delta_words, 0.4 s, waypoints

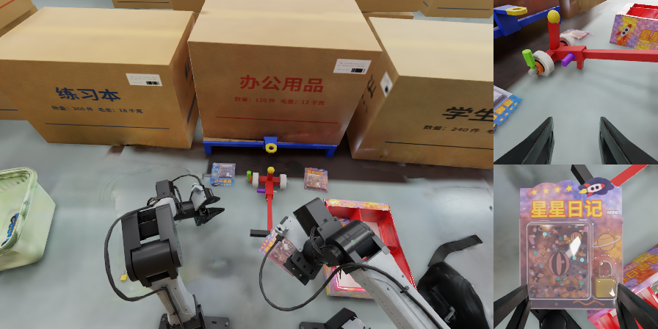R 143 655 211, -19 96 21, 65 -4 76, 80. L -93 768 425, 86 35 37, 40 0 -92, 44. Camera 863, 1 79 62, 100 -1 0

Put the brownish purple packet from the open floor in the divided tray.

R right 98 up 13 near 11 tipaway 4 cw 16 tipright 3 close 40 L tipaway 0 open 1
